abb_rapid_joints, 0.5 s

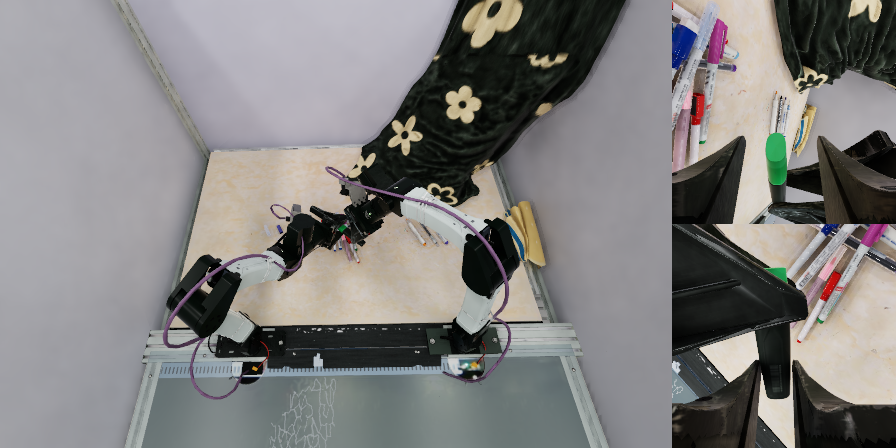R joints 37 103 85 -46 -22 2, 280 -11 128, 7 55 -83, 65 -66 -38, 27. L joints -37 86 34 28 -3 -86, 326 34 121, 77 -51 -40, 29 -28 92, 62. Camera -159 27 963, 50 2 -87, -1 -100 -3
T_ROB_R: MoveAbsJ [37.0,103.2,85.3,-46.2,-22.2,2.4], vmax, fine, tool0;
T_ROB_R: g_MoveTo 27.3;
T_ROB_L: MoveAbsJ [-36.9,85.6,33.9,28.4,-2.7,-86.4], vmax, fine, tool0;
T_ROB_L: g_MoveTo 62.4;

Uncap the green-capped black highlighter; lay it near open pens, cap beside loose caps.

T_ROB_R: MoveAbsJ [36.8,101.9,83.6,-46.0,-22.2,2.2], vmax, fine, tool0;
T_ROB_R: g_MoveTo 0.0;
T_ROB_L: MoveAbsJ [-35.2,86.2,34.1,29.1,-1.3,-85.9], vmax, fine, tool0;
T_ROB_L: g_MoveTo 0.0;
